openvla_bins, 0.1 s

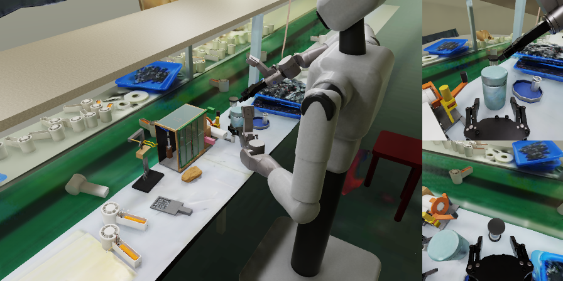R 146 -205 1579, -74 43 51, 23 -55 80, 60. L 125 -66 1473, -11 -43 89, 99 -7 9, 70. Camera 825, -1 -83 -56

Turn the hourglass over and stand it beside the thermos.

122 133 134 128 128 128 217 126 128 127 129 127 128 255
